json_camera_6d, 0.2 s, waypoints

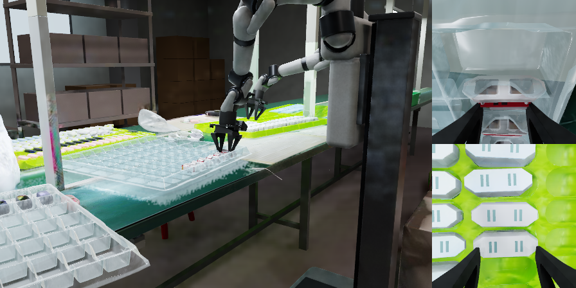R 178 -130 1870, -25 97 -3, -66 -14 74, 49. L 31 27 1267, -8 100 6, 84 10 -53, 39. Camera 304, -1 -98 -20
{"right": {"position": [0.178, -0.130, 1.870], "rotation": [-0.708, -0.205, -0.676, -0.661, -0.144, 0.736], "gripper": 0.049}, "left": {"position": [0.031, 0.027, 1.267], "rotation": [0.533, -0.011, 0.846, 0.842, 0.097, -0.530], "gripper": 0.039}}

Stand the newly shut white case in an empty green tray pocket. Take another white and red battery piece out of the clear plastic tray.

{"right": {"position": [0.176, -0.115, 1.871], "rotation": [-0.702, -0.204, -0.682, -0.668, -0.141, 0.730], "gripper": 0.042}, "left": {"position": [0.030, 0.026, 1.267], "rotation": [0.534, -0.012, 0.845, 0.842, 0.097, -0.531], "gripper": 0.033}}
